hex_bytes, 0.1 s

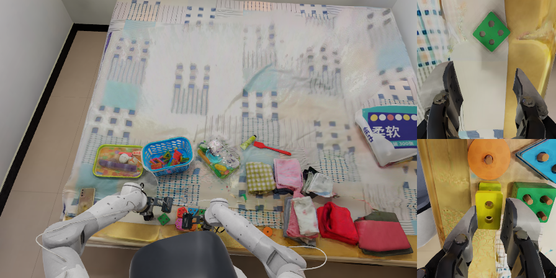R -19 1364 274, -28 96 1, 4 1 100, 26. L -245 1332 321, 27 96 -3, -9 0 -100, 60. Camera 1428, 0 88 47, 100 0 0

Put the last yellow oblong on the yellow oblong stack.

806800809800800800D83800800800800800800849
